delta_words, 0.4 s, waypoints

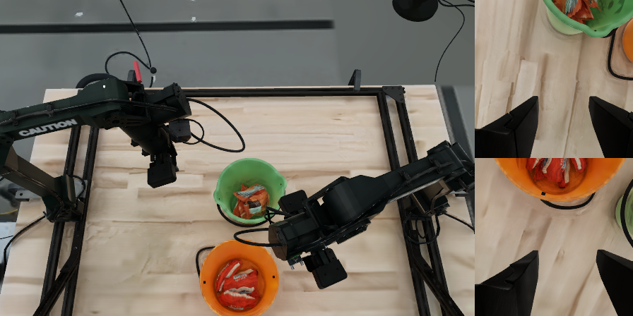R 128 808 147, -16 98 -7, -39 1 92, 43. L -140 808 337, 31 95 -8, 17 -14 -98, 36. Camera 1040, 0 92 39, 100 0 0

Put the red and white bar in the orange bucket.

done
